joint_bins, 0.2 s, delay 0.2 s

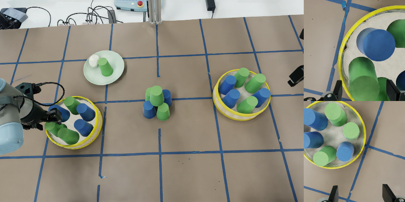R joints 64 -89 103 -104 -90 -46, 495 -463 244, 0 0 -100, 34 -94 0, 68. L joints -65 -88 -129 -52 90 9, 417 414 108, 1 0 -100, 26 -97 0, 68. Camera 188 -5 813, 40 4 -91, -2 -100 -5

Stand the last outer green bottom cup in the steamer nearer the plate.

128 128 128 128 128 128 195 131 134 144 106 128 131 194
